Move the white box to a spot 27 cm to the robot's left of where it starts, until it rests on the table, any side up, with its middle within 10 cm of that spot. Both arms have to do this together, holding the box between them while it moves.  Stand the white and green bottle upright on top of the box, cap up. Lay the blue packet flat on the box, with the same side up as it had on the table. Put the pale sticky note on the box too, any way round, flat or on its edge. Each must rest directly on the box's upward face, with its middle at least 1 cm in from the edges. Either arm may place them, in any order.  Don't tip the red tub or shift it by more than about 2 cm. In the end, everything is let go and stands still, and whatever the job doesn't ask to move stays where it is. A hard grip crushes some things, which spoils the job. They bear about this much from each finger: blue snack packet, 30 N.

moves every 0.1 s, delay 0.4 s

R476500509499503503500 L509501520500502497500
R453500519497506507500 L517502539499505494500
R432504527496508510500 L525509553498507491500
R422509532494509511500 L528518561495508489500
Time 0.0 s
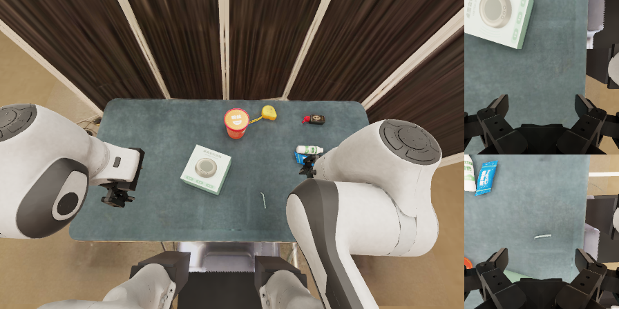C569 R555634277498600500497500400085e554548159 L433634279501600498496498400085e428548163

R424522533492510511500 L527532560494509489500
R430532532491510512500 L525541556494509489500
R439546529491511512500 L521552548494509489500
R445555526491511512500 L519558541495509489500
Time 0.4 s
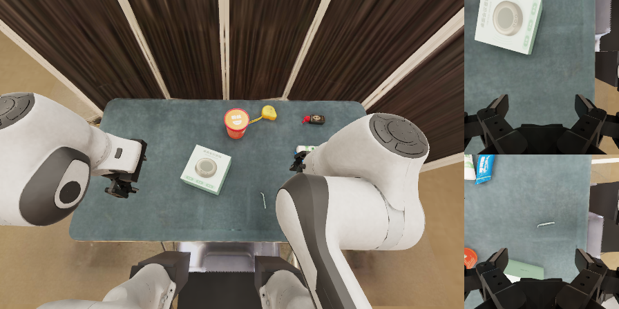C569 R544633280492600501492500400085e554546162 L437633287506600502492502400085e428545169

R452565522492511512500 L516564534495509489500
R456572518492511512500 L514569529496508489500
R459578516492511511500 L513572527496508489500
R461582514492510511500 L512573527497508490500
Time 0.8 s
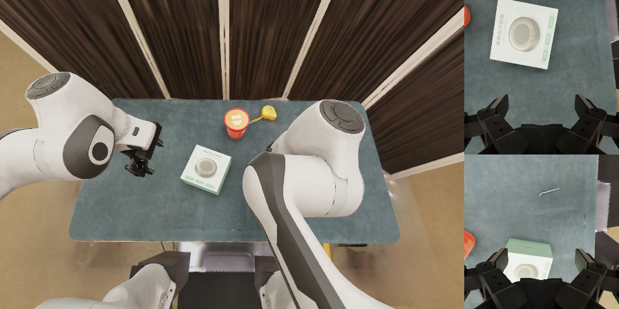C569 R525641288481598497483494402085e554542177 L443643302516599497483500401085e427541191

R462584513493509511500 L512574528497508490500
R463584513494508511500 L512574528497509490500
R472560511496505508500 L509555523498506493500
R481537510497502505500 L505535517498504496500
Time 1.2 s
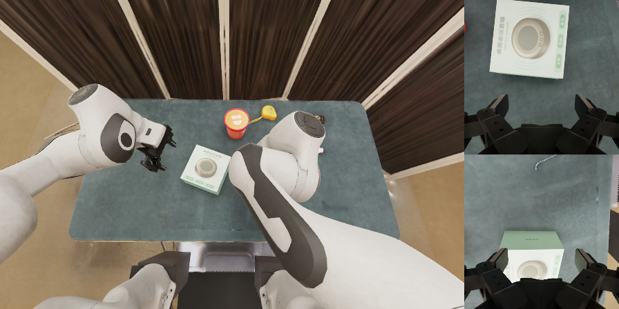C569 R513660294468595494473485405085e551541197 L447662309527596493475500403085e429542211

R488515509499500503500 L504516512
R490502507 L504504508
R492498504 L504499505
R493500501 L504500502
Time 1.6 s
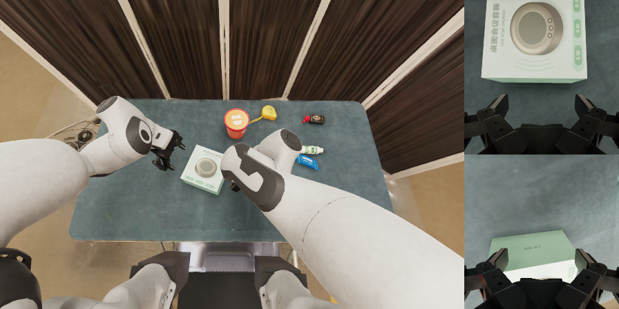C569 R505682296459591492467477409085e547544217 L449681314534593488468500405085e432547229

R495501499 L503501500
R496502498 L502502499
R498502498 L502502499
R499502499 L501502500
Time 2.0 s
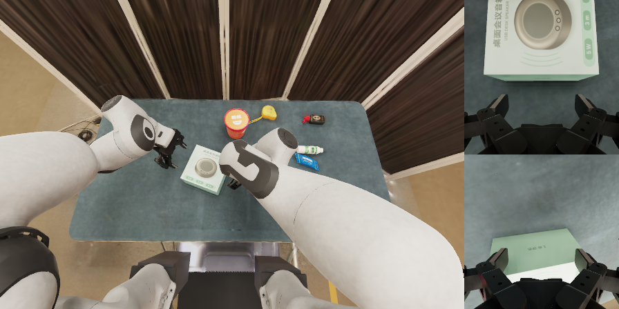C569 R503683298458590492467476409085e546545221 L449683317534593488467500406085e433549234

R501503499 L500502500
R501503500 L500502501
R501503500 L500502501
R501502500
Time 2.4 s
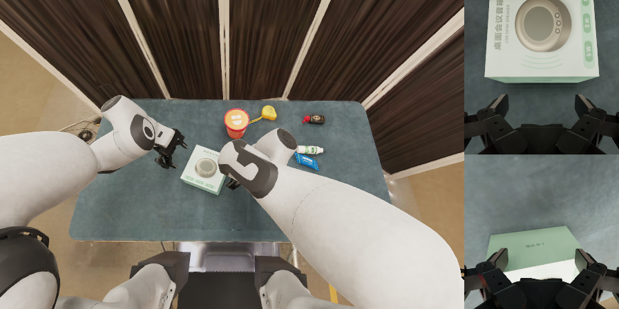C569 R502683298457590492468476408085e546545221 L450683317536593488467500406085e433549234

R501502500
hold
hold
hold
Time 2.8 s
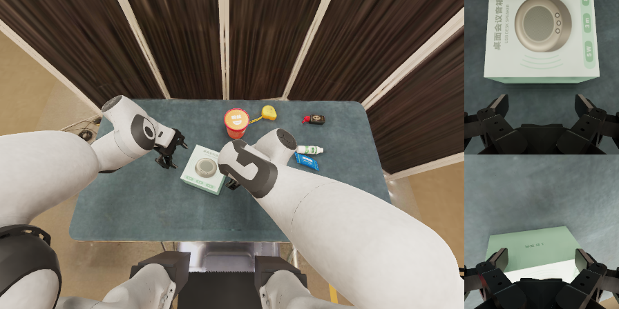C569 R502684298457590492468476408085e546545221 L450684317536593487466500406085e433549234

hold
R500518502 L502518499
R498537502 L503537498
R496551502 L504551498
R493558501 L504559498
R489543504 L506545498
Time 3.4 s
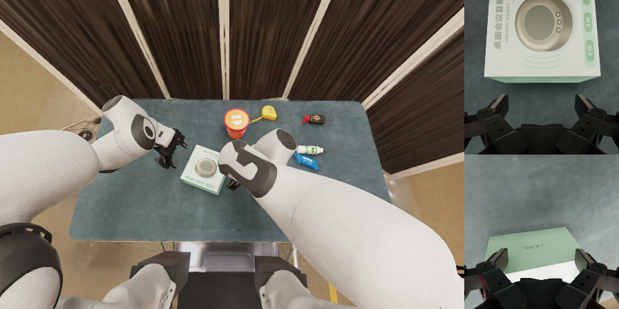C569 R502684298457590492468476408085e546546223 L450684317536592487467500406085e433550235

R485525508 L508527499
R482507511 L510508501
R481495512 L510496502503499501500
R481490511 L511491500503499502500
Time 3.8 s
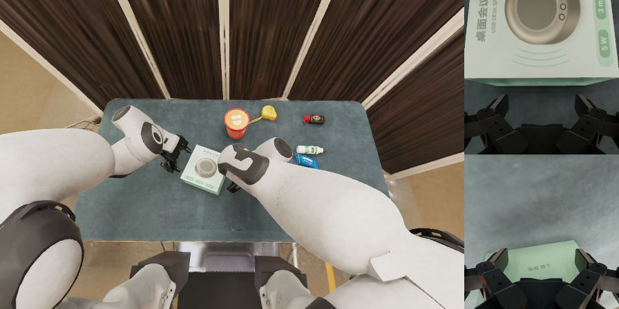C569 R502697297458590492467477408085e544550230 L452696315537592486466499406085e434553242

R482489509 L511490498503499502500
R486491506 L510490497502499502500
R489493504 L510490496
R489493504 L510490495
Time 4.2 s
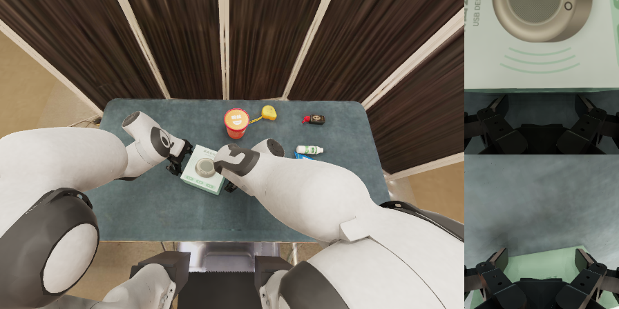C569 R499702298458590491469476408085e542554237 L455702315537592485466499406085e435556246

R489493504 L510490495
R489493504 L510490495
R489493503 L509491495
R488493502 L508491494
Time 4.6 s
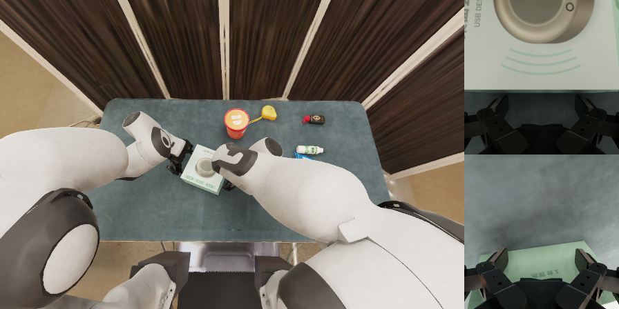C569 R498701299457590492469477408085e541554237 L455702315537592486466499406085e435556246

R488493502 L507492494
R488493502 L507492494
R488493502 L507492494
R488493501 L507492493
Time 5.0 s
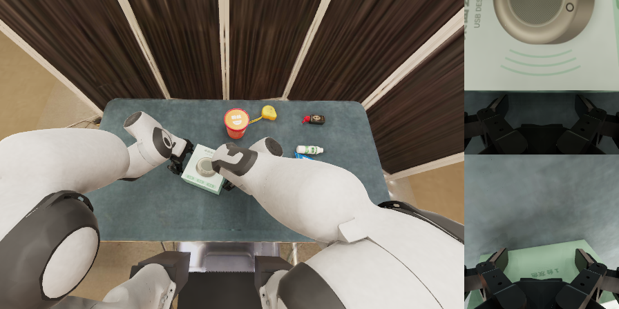C569 R498701300458590492467477409085e541554237 L456701316536593487466500406085e436556245

R488493501 L507492493
R488493501 L507492493
R488493501 L507492493
R488493501 L507492493
R488493501 L507492493
R488493501 L507492493
R482490501 L502488493
R475488501 L498484493
R463487501 L485484493
R452488501 L474485493
R444490500 L466487492
R440492499 L461489491
R440495499 L460490491
R441497499 L461490491
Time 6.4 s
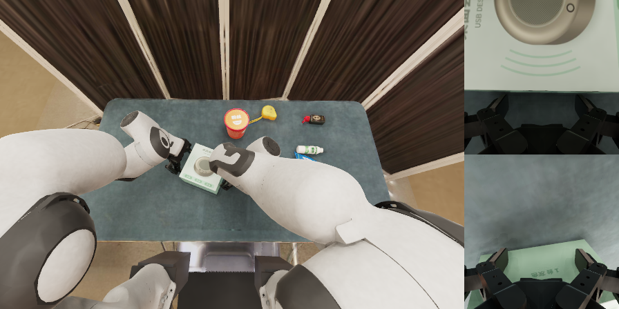C569 R494700300458590493466477409085e540554236 L452700316535593489467501405085e435555244

R443498500 L462490492
R444498501 L463489493
R445498502 L463489495
R445497503 L462489496
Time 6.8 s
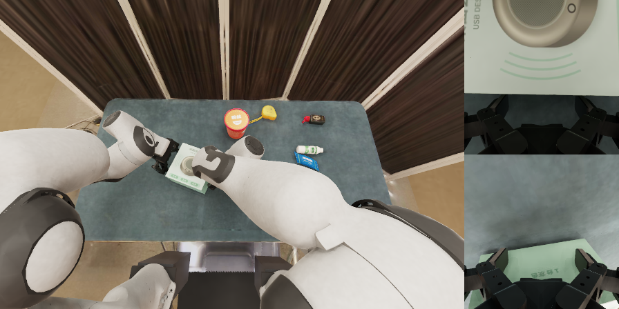C569 R481698300457590493466477409085e536555236 L438700316534593489468501405085e431555244

R445497504 L462490497498501498500
R445496505 L461491497498501498500
R444496505 L460493497498502498500
R444496506 L459495497497502498500
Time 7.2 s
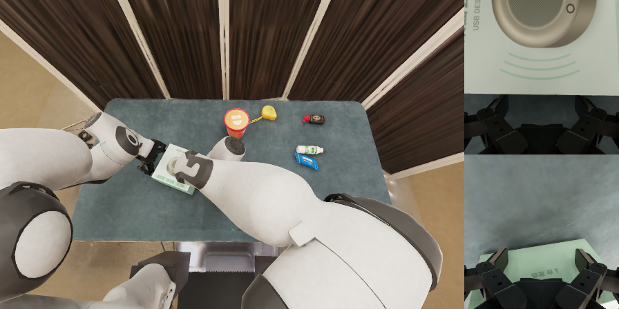C569 R467699299457590492467476409085e531557238 L424699314534593490468501405085e427555244

R445496506 L459497497497502499500
R445495507 L459500498496502499500
R446496508 L461504498496502499500
R448496509 L462507498496502498500
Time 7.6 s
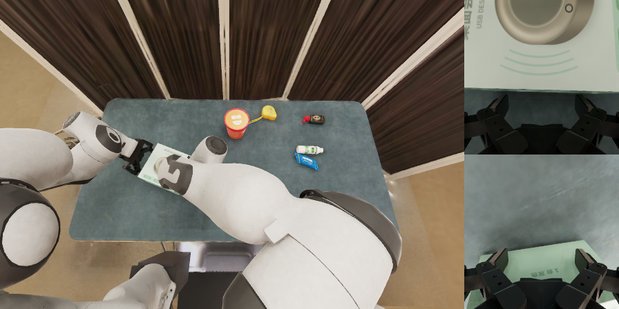C569 R453699298457590491467475409085e525561239 L411697314535593491468503405085e422555243

R454499509 L469513499496502498500
R459502509 L476517498496502498500
R471501509 L488515498495502499500
R480498509 L497511498495502499500
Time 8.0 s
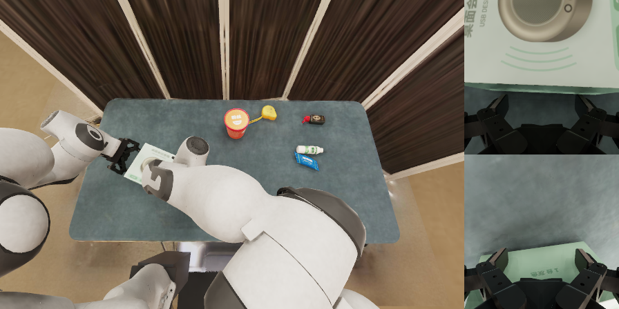C569 R439699297457590490467475409085e520565240 L397696314534594492469503405085e418556244

R486496508 L503507498495502498500
R489496507 L505504498496502498500
R489496506 L506502497496502498500
R489496506 L506502496496502498500
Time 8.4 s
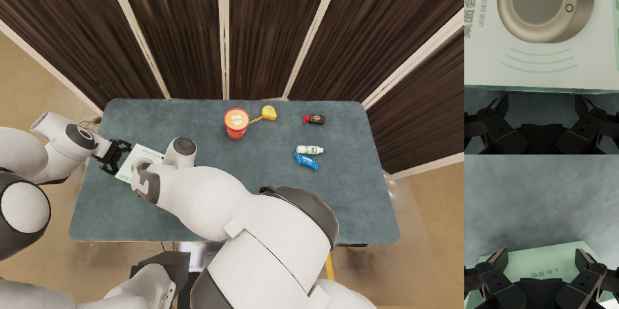C569 R431701298457590491467475409085e515568241 L389699314534594492469503405085e415558246

R489496506 L506502496496502498500
R489496506 L506502496496502498500
R489496506 L506502496496502498500
R490496506 L506502496496502498500
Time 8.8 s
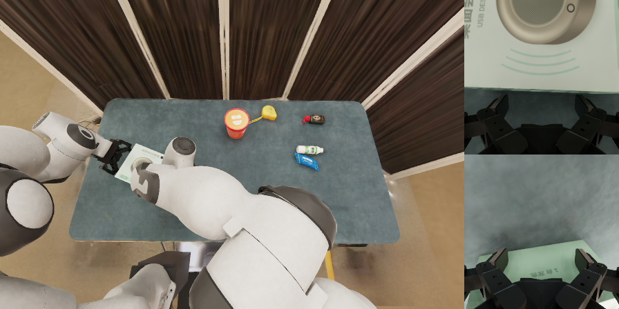C569 R430701298457590491467475409085e515569241 L388699314534594491468503405085e415559247

R490496506 L506502496496502498500
R490496506 L506502496496502498500
R490496506 L506502496496502498500
R490496506 L506502496496502498500
R498495503 L497501500496502498500
R507494500 L488500503496502498500
R516478498 L481483504496501498500
R524463496 L475468504496501498500
R544455498502500499477 L464451497497497498500
R563453500502500498477 L455437488497493497500
R587466502501500496478 L448428477497489495500
R602480504501499495492 L444424469497485494500
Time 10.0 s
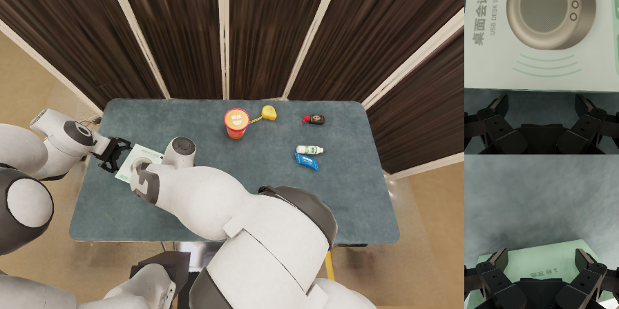C569 R430700298457590491467475409085e516567241 L388697316537593490468503405085e414559247

R610491505502499495500 L440430464496483493500
R611496505502499495500 L439438461496483492500
R608497504502499496500 L436452460496482492500
R604495503502499496500 L433463461496482491500
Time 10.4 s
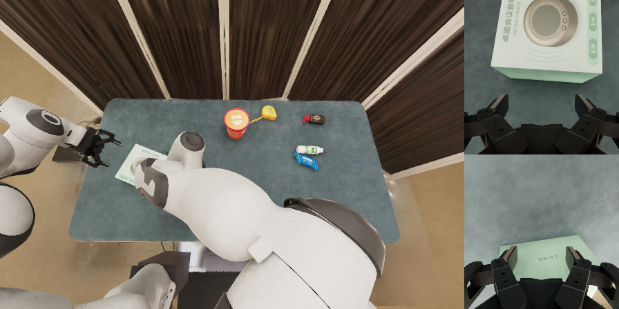C569 R442689300457590495465478409062e523559235 L379680317543590493475505403085e411556242

R601494502502499497500 L429476461496481490500
R599493501502499497500 L425486461496481489500
R599493501502499497500 L419497460496481489500
R599493500502499497500 L414506460496481489500
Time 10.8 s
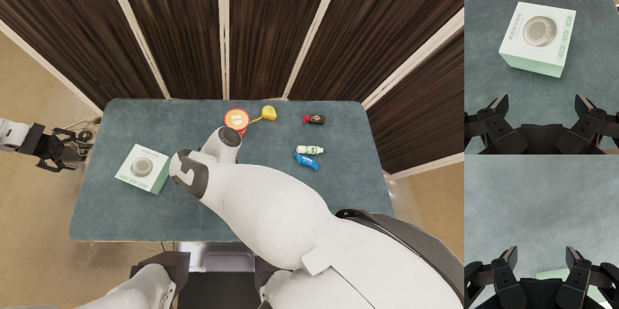C569 R468689305461592497464482408062e532554233 L364661308551586499490505401085e408552233

R599494500501499497500 L435511472496487492500
R599495499501498496500 L458513484496493495500
R598498499501498496500 L479512495496499498500
R597500499501498496500 L490508500497501499500
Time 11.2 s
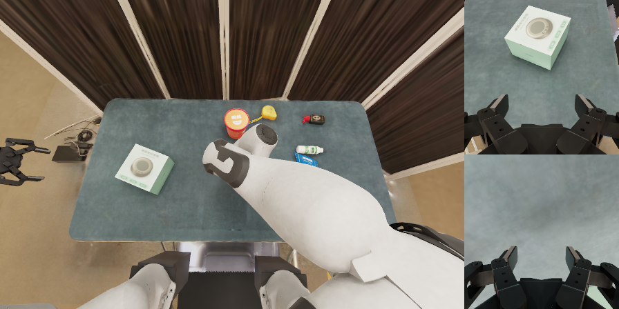C569 R499689310465594501462487408062e541550230 L343652295560579511513505401085e399554230

R596502499501498496500 L493505499
R595504499501497496500 L492504496
R594506500501497496500 L491504494
R594508503501497496500 L492504494
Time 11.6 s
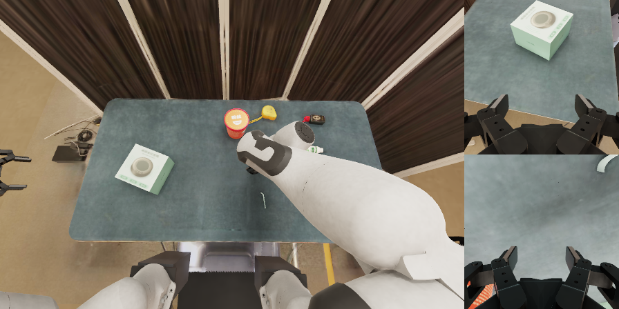C569 R527689315468594505460491409062e548549229 L332653290563576516522502402085e391559233

R594512506500498496500 L494503495
R594515507500498496500 L497502497
R595517508499498496500
R595518508499497496500
